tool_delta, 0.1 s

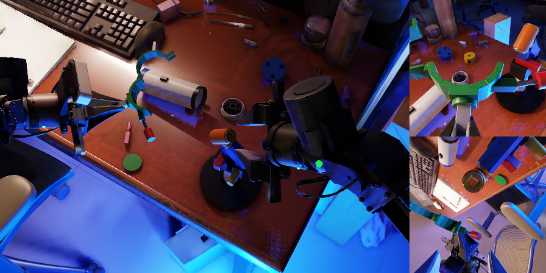R 40 601 326, -56 68 48, -5 55 -83, 40. L -177 663 427, 91 32 27, 26 8 -96, 10. Camera 879, -3 88 48, 100 3 0

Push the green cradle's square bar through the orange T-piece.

R493496495506496490501 L522521505496502502490
